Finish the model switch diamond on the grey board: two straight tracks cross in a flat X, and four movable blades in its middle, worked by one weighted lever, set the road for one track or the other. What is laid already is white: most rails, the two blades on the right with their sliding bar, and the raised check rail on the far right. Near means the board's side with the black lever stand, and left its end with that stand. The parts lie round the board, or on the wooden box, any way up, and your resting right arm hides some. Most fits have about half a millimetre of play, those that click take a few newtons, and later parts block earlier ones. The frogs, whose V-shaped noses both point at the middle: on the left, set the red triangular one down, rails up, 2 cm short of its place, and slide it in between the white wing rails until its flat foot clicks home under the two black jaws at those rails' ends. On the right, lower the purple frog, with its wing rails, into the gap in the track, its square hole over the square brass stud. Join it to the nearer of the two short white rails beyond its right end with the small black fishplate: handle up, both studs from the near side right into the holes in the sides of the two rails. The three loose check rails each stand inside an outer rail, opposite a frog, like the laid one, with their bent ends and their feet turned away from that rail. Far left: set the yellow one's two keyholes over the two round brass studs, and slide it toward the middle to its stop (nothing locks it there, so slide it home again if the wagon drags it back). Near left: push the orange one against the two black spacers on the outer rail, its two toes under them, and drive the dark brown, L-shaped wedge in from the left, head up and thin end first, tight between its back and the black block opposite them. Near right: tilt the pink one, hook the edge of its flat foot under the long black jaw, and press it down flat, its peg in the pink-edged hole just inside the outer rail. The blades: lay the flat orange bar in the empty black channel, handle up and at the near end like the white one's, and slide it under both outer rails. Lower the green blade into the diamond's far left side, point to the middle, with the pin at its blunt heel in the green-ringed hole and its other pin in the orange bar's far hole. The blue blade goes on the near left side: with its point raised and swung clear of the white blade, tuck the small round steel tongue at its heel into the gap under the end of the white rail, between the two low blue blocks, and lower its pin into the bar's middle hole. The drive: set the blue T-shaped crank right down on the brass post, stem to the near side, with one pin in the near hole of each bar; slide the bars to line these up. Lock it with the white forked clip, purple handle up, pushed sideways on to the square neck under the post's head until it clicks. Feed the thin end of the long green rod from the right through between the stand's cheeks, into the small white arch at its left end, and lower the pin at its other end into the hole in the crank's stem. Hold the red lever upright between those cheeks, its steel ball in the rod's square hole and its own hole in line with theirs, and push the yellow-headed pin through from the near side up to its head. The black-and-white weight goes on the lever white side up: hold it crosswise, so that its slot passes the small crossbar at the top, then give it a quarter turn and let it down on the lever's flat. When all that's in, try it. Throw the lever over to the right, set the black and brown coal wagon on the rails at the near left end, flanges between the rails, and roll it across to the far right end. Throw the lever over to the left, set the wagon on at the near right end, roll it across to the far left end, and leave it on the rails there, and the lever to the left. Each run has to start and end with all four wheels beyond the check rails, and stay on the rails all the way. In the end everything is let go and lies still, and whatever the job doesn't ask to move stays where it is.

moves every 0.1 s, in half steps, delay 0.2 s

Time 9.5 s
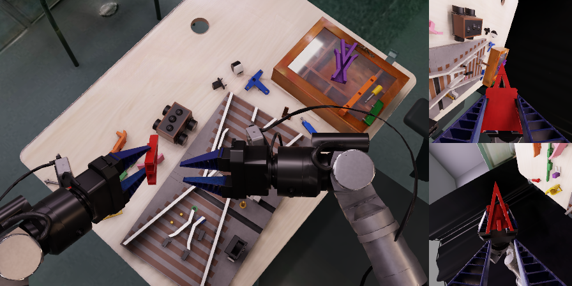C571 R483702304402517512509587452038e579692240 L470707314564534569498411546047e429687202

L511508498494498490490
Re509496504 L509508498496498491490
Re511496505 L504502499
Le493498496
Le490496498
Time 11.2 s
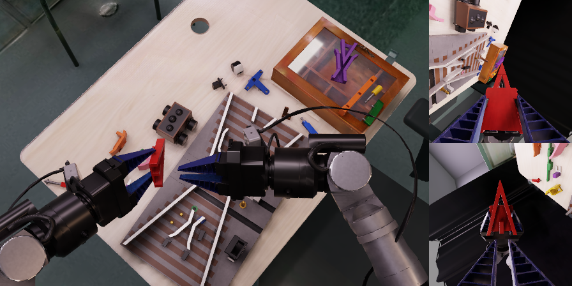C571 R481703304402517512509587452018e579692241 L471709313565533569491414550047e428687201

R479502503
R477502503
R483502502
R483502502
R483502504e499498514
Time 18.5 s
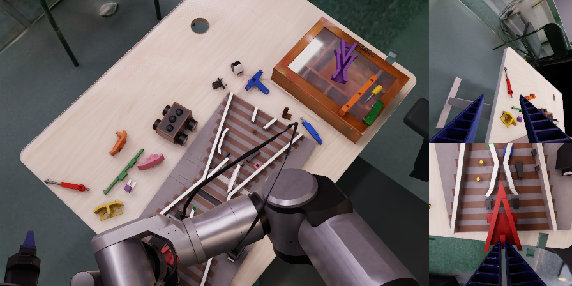C571 R469746264508599513583500445008e527669278 L406732278474557578531429563056e430689157

R501514502
R500508500
Re491488504
Re493488504
R499498506
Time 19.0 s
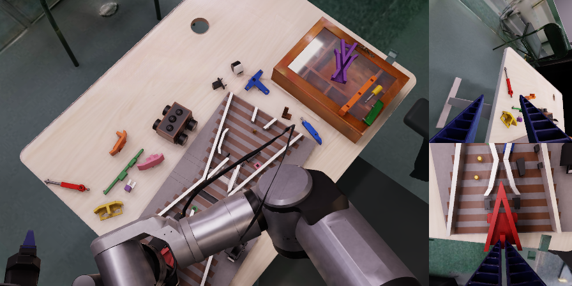C571 R470749263508599513583500445008e526667279 L406732278474557578531429563056e430689157

R499500504
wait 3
R500504500
R500510500500500498493
R500514498
R499516496
R499516496502500499493e490494500
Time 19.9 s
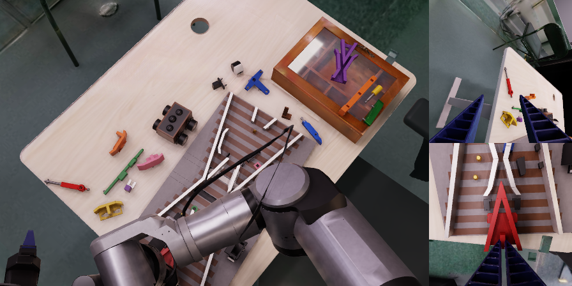C571 R469750264509599514583500445008e525666279 L406732278474557578531429563056e430689157

R501516496e488492499
R500508498
R502506499
R500504498
R500506498
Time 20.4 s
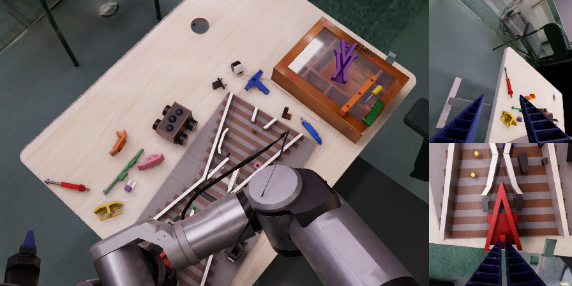C571 R469753264510598515583500445008e523666279 L406732278474557578531429563056e430689157

R501506496
R501504496
R500500500
hold
hold
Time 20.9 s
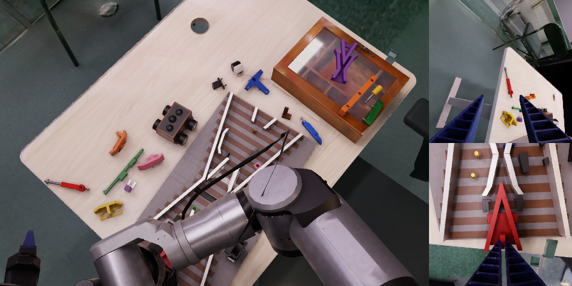C571 R469753264510598515583500445008e523666279 L406732278474557578531429563056e430689157

hold
R503502503
R507502506
R510502511
R512502509
R509504506
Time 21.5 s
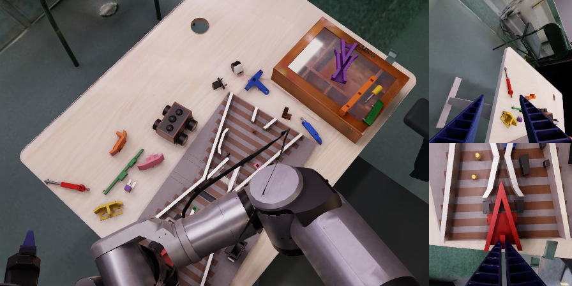C571 R470753266510598515583500445008e524665279 L406732278474557578531429563056e430689157

R509502506
R509502506
R508502508
R506502508
R506502508
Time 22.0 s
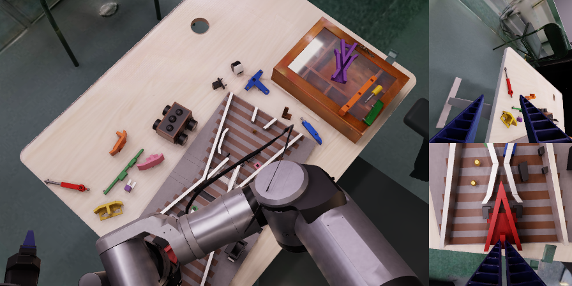C571 R471753267510598515583500445007e526665280 L406732278474557578531429563056e430689157

R508502510
R508502510
R506502510
R504502507
R506502508e501490506
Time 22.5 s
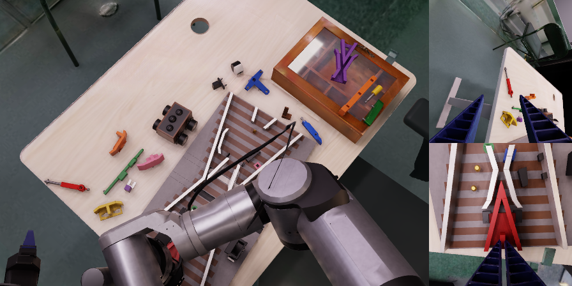C571 R472753268510598515583500445007e527665281 L406732278474557578531429563056e430689157

R508502510e502490509
R508502510
R506502508
R506502508
R506502508
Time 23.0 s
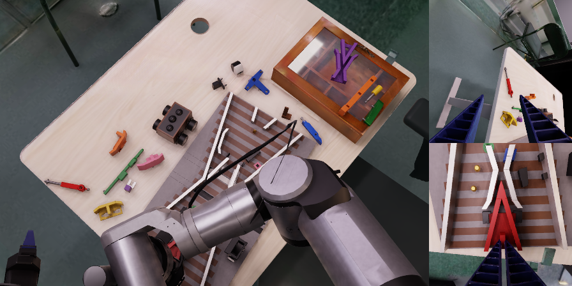C571 R472753268509599514583500445008e527664282 L406732278474557578531429563056e430689157

R506502508
R506502508
R506502508
R506502508
R506502508502500499514
R506502508502500499508
R506502508502500499505
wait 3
R497480497
R496458493
R508442508495498505500
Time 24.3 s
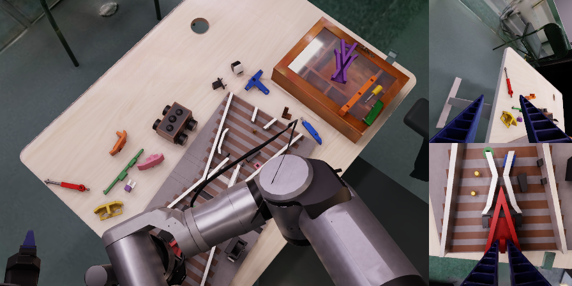C571 R473752269510598515583500445015e529662284 L406732278474557578531429563056e430689157

R527438527492494508500
R541450543493492511500
R540464540492490515500
R546472542492490515500
R529482523496494509500
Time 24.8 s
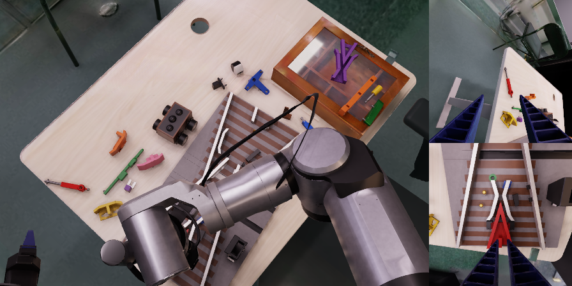C571 R480739277502599511586504450015e540656291 L406732278474557578531429563056e430689157

R531486524498496510506
R540486532497494512506
R554484550498494510500e588486502
R529490525498496508500e554496496
R530492528501498506505
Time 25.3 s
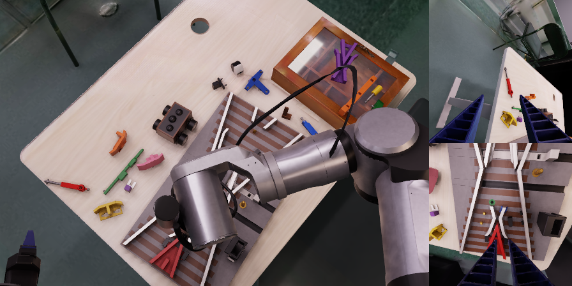C571 R491735287492599509589511456020e559651294 L406732278474557578531429563056e430689157

R541490536501494506505
R554488550503496507500
R532492528501498506500
R532494528501498504500
R540492538503496505500
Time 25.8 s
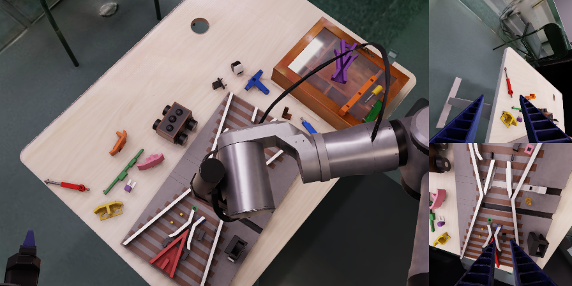C571 R501733296487599511590516459025e574646293 L406732278474557578531429563056e430689157

R553492552505496505500
R532496530e539492485
R536496531503500503507e534494486
R542496541505498503507
R555494552508498502500
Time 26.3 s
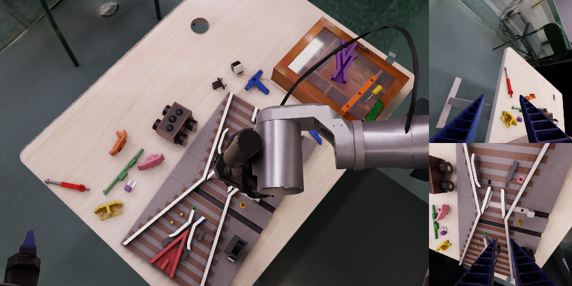C571 R510731305483598513591521463027e585641290 L406732278474557578531429563056e430689157

R534496531
R534498531506498501500
R540498540506496501500
R555498552508498500500
R535498535
